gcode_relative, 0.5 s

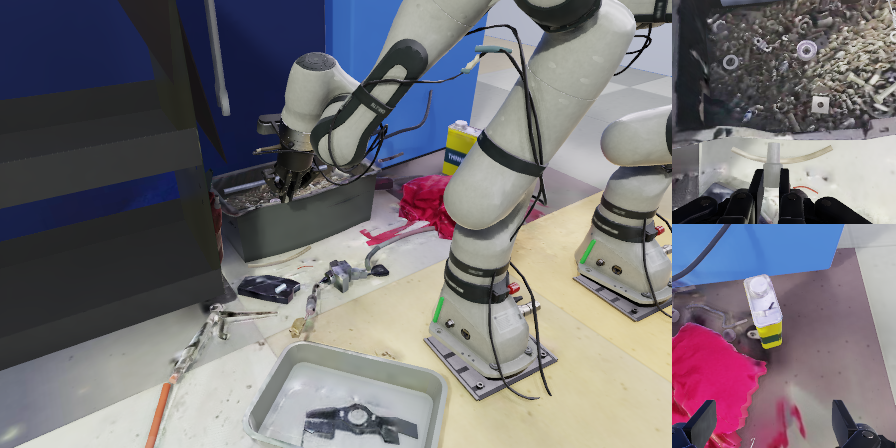R 347 -276 383, 47 -2 -88, 0 -100 2, 89. L 372 471 197, 36 8 -93, 0 -100 -9, 16. Camera -510 787 724, 75 -38 -54, -45 -89 0

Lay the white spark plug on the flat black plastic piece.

T2 G91 G1 X-67.5 Y58.6 Z-99.8 A0.2 B0.0 C12.6 S0.0
